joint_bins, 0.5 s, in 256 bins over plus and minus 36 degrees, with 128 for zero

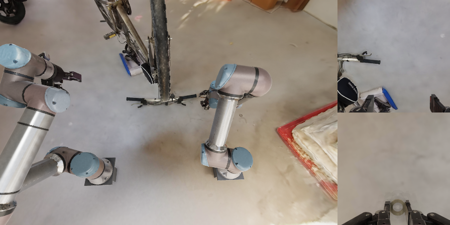R joints 78 -51 121 -159 -90 -7, 519 -377 50, 0 0 -100, 9 100 0, 26. L joints 73 -126 113 -103 -82 -15, 376 463 594, 47 0 -88, -1 100 -1, 87. Camera -172 -5 1198, 50 -3 -87, -4 -100 1

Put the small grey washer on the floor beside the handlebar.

127 126 132 126 128 127 0 128 128 128 128 128 128 254
